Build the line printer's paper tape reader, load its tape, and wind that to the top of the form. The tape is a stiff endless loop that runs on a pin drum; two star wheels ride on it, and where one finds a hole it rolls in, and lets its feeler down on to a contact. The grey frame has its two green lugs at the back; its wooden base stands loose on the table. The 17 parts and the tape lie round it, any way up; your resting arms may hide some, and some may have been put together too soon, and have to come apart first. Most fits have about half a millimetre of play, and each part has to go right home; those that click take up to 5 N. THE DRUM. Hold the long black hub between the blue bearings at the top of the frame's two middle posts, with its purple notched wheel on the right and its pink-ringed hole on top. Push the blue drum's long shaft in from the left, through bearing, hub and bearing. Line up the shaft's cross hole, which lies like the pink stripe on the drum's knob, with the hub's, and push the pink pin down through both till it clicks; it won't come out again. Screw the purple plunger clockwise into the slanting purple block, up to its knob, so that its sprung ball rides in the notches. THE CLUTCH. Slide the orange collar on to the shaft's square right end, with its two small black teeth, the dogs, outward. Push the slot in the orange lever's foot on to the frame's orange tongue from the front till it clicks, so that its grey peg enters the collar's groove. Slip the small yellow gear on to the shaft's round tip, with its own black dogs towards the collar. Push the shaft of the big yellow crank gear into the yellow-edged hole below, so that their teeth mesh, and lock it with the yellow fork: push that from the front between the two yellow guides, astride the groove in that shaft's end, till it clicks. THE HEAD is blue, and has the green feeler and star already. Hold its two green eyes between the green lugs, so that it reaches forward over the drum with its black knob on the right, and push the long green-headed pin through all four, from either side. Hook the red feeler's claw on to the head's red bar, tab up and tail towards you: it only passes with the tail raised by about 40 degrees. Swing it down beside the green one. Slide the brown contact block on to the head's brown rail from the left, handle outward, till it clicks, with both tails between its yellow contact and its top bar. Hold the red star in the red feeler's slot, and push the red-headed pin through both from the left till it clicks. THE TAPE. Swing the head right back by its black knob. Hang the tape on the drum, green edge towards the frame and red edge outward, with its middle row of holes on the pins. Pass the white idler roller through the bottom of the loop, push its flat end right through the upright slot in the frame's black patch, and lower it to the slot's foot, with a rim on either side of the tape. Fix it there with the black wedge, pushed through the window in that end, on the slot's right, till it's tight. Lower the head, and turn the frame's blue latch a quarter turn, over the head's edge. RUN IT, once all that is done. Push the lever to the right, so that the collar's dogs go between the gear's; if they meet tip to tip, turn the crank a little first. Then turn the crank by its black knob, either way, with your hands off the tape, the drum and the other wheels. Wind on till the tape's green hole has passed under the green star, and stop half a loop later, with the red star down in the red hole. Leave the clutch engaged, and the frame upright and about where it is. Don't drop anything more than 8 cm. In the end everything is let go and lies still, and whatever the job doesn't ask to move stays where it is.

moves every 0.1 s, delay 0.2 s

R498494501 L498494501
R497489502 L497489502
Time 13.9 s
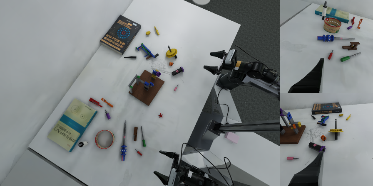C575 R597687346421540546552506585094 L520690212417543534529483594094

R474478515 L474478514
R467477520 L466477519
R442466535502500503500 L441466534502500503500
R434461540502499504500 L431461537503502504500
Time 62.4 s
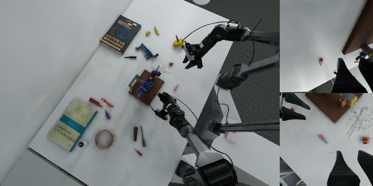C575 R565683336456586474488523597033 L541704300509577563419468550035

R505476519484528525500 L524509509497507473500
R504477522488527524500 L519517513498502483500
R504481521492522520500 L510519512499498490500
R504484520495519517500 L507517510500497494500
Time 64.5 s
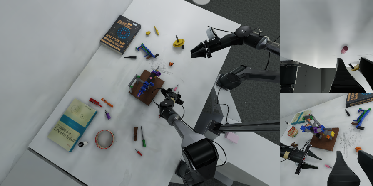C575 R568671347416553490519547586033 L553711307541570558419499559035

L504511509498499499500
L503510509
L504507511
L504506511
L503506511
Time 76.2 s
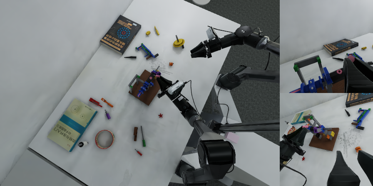C575 R568671347416553490519547586033 L525669319442496582581511558010

L539459541509529474491
L548472540501531471491
L552490531491529469491
L552501524483527469491
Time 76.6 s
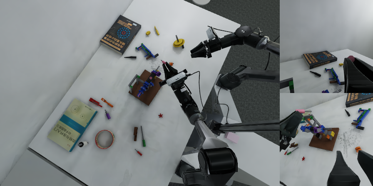C575 R568671347416553490519547586033 L535656330463497593592482536010

L541514507472516468491
L529524493462507469491
L513523484465499478491
L500516483475493487491
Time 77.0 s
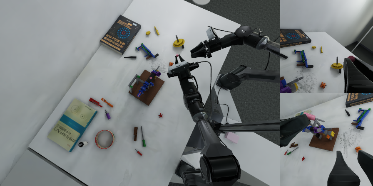C575 R568671347416553490519547586033 L549659335488530595587456525010

L485512480479487493491
L465507473479477500491
L453505465476471504491
L443504467478469513491
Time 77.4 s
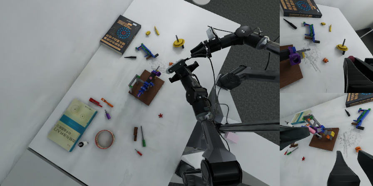C575 R568671347416553490519547586033 L544665327480560578573456553010

L439505471479471521491
L445512482482478526491
L451517489483484527491
L467523496488491520491
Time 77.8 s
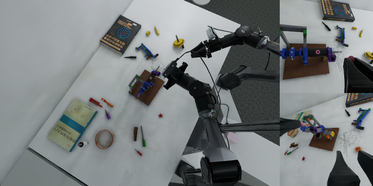C575 R568671347416553490519547586033 L527666319451567556561480577010

L479526500493495513491
L489524502496498507491
L494522501498499504491
L497513502499500503491
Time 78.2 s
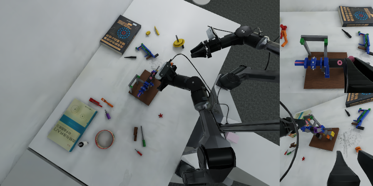C575 R568671347416553490519547586033 L519675318436562545556498583010

L498506502
L498502501
hold
hold
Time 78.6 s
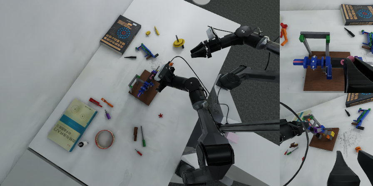C575 R568671347416553490519547586033 L518677318435562545555498583010

hold
hold
hold
hold
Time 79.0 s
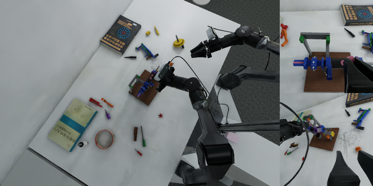C575 R568671347416553490519547586033 L518677318435561545556499583010

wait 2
L500500501
L500500501498500500491
L500501501
L500501502
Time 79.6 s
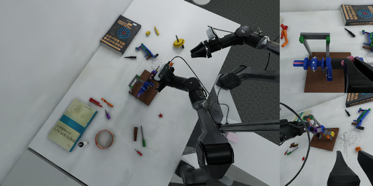C575 R568671347416553490519547586033 L518678319434561544556501583010

L500502500
L500503500
L500505500
L500507501
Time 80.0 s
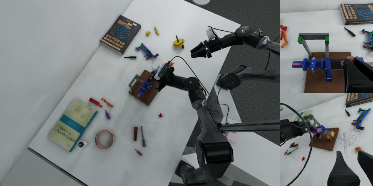C575 R568671347416553490519547586033 L518678319434561544557501582010

L500509501
L499510500
L499509500
L499511500
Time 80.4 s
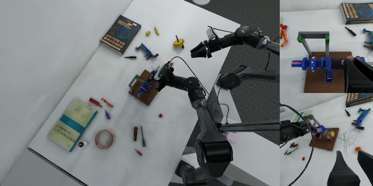C575 R568671347416553490519547586033 L518679319434561544556501583010

L499512499
L499513499
L500513499
L500514499
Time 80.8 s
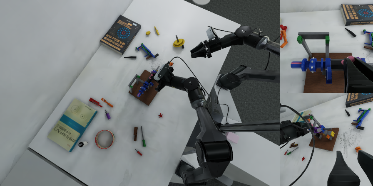C575 R568671347416553490519547586033 L517680319433560545556501583010

L500515499
L499517499
L499518499
L500500500500500500492
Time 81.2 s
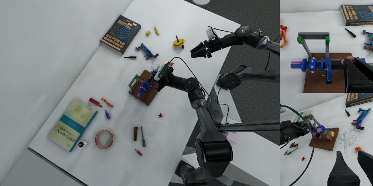C575 R568671347416553490519547586033 L517680319433559545556501583010

L500500500
L499502500
L499503500
L500503499
L501503498
L502503498
L503504497
L503504497
L503505497
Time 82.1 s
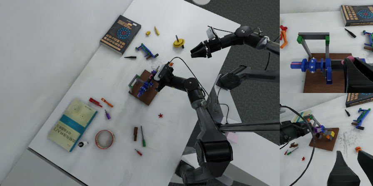C575 R568671347416553490519547586033 L517680319433559545556501583010

L502506498
L502507498
L502506498
L502506498
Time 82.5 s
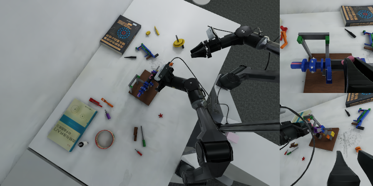C575 R568671347416553490519547586033 L517680319433558545556501583010

L502506498
L502506498
L502507498
L502506498
L502506498
L501505498
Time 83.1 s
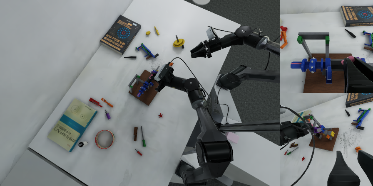C575 R568671347416553490519547586033 L518680319433558545556501583010

L501505499
L500503499
hold
hold
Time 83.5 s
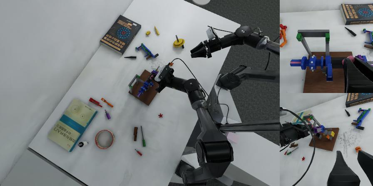C575 R568671347416553490519547586033 L518681319433559545557501582010

L499502500
L499505500502501501492
L499506500
L499506500
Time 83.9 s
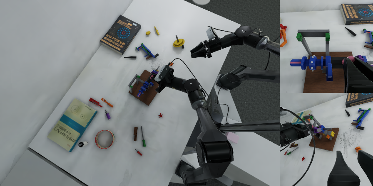C575 R568671347416553490519547586033 L518681319433559545556501583010

L499505499502501501492
L499505499
L500505499502501501492
L500504500
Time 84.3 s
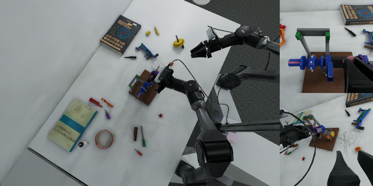C575 R568671347416553490519547586033 L518683319433557547557499582010

L501504500
L500504501
L500504501
L500505501
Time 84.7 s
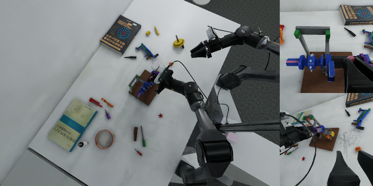C575 R568671347416553490519547586033 L518684319433557548557498582010

L500505501
L500506501
L500505500
L500505500
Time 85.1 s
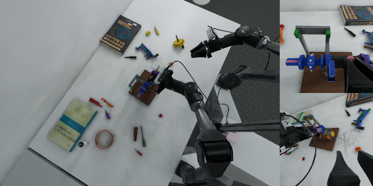C575 R568671347416553490519547586033 L518684319433556548557497582010

L500505500
L500505500
L499505500
L499504500
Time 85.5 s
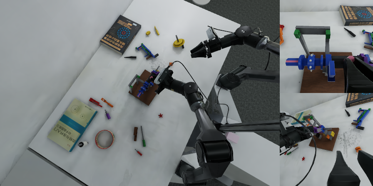C575 R568671347416553490519547586033 L518684319433556549557498582010

L500504500
L500504500
L499502500
L499499500500500500492
L499499500500500500517
L499499500500500500517
L499499500500500500513
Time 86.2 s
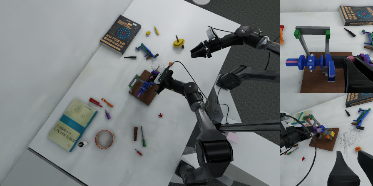C575 R568671347416553490519547586033 L518686319433557549558498582018

L498492501
L498488501
L498488501
L499489501
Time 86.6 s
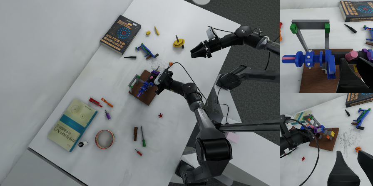C575 R568671347416553490519547586033 L518688319434558548558499581025

L502489499
L505490497
L509489493
L514489489
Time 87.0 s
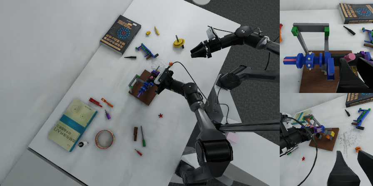C575 R568671347416553490519547586033 L519684319434556550558497581025

L517490486
L518491485
L517490484
L516488482496500501500
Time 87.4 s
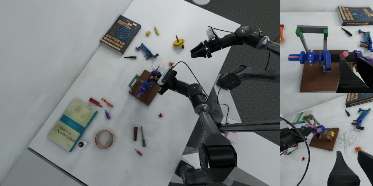C575 R568671347416553490519547586033 L524680316434556550558496581025

L499486478489503501500
L482486474482506501500
L467486473478510501500
L458485474477513501500
